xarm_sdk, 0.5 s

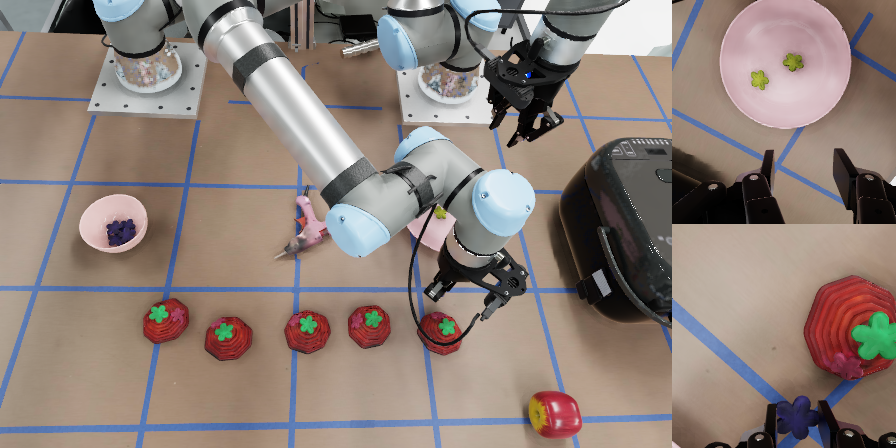R 566 267 47, 1 1 -100, 71 -70 0, 31. L 347 360 236, 0 0 -100, -86 -51 0, 44. Camera 857 11 802, -49 7 -87, 2 100 7
right.set_servo_cartesian([566.2, 267.1, 46.6, -180.0, -0.5, 45.4])
right.set_gripper_position(301)
left.set_servo_cartesian([347.2, 360.4, 236.4, 179.8, -0.2, -59.6])
left.set_gripper_position(424)

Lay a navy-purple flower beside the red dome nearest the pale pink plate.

right.set_servo_cartesian([564.0, 269.1, 42.7, -180.0, -0.3, 45.3])
right.set_gripper_position(5)
left.set_servo_cartesian([347.3, 360.5, 236.3, 179.9, -0.2, -59.7])
left.set_gripper_position(422)
